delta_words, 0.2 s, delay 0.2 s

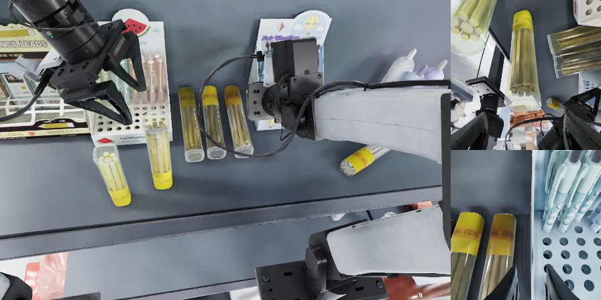R 112 462 462, -14 64 75, 98 1 17, 25. L -107 332 310, 44 89 -7, 15 1 99, 63. Camera 546, 6 82 57, 100 -8 0

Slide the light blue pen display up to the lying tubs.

R left 3 down 28 away 31 cw 1 close 1 L tipaway 0 open 1
